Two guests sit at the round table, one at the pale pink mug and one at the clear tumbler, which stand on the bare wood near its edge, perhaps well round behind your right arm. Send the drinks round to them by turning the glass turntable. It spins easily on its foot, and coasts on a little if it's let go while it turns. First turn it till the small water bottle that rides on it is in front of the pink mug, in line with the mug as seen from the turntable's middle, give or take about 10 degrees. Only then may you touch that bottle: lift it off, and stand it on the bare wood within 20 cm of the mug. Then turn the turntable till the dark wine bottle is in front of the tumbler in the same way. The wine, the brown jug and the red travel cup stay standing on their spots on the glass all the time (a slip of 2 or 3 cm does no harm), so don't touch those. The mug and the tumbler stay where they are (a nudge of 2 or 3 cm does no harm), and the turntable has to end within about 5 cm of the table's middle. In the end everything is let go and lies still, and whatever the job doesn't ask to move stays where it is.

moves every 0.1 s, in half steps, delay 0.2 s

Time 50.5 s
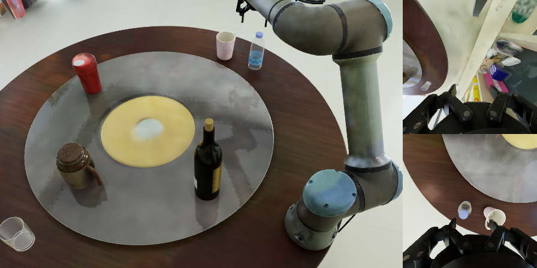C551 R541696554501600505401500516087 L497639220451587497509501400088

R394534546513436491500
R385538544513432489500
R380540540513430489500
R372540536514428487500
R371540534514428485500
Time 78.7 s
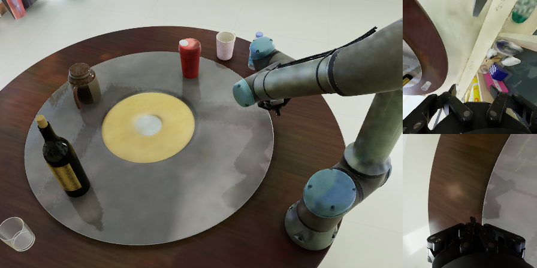C551 R565730467531595504406531487001 L497639220451587497509501400088

R502464501500500500540
R501474502500500500540
R501474502500500500540
R502472501502500501538
R502464501502500501526
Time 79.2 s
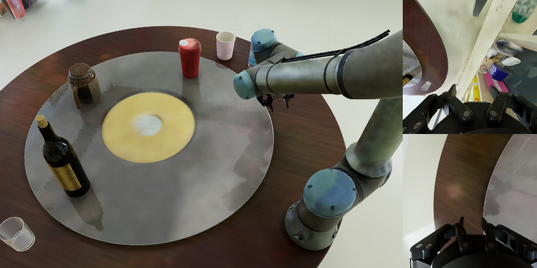C551 R565724467531595503406531488062 L497639220451587497509501400088

R499464502502500501514
R499474502
R499486502
R502496501
hold
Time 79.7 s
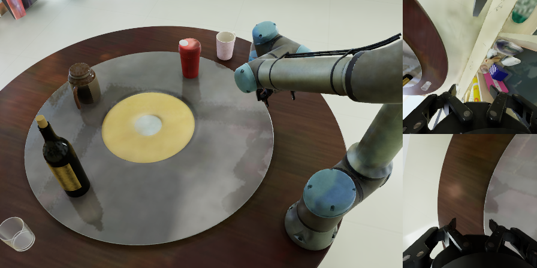C551 R565718467531595504406531488087 L497639220451587497509501400088

hold
hold
hold
hold
hold
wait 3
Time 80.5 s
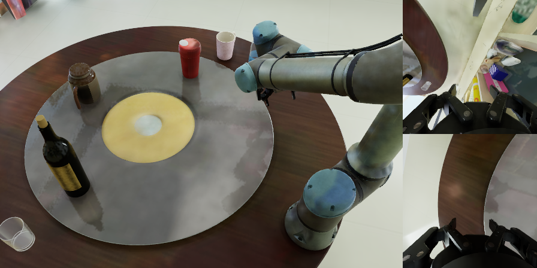C551 R565718468531595504406531488087 L497639220451587497509501400088

hold
hold
hold
hold
hold
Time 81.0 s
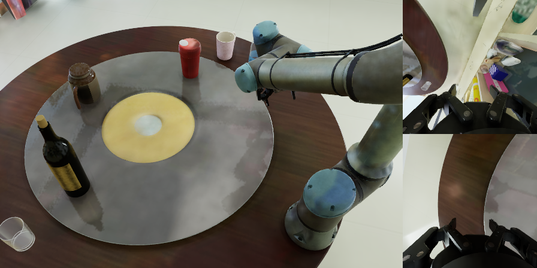C551 R565718468531595504406531488087 L497639220451587497509501400088

hold
hold
hold
hold
hold
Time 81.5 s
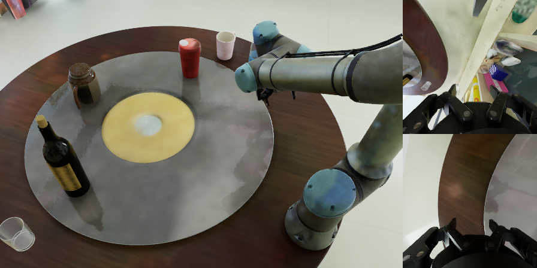C551 R565718468531595504406531488087 L497639220451587497509501400088

done
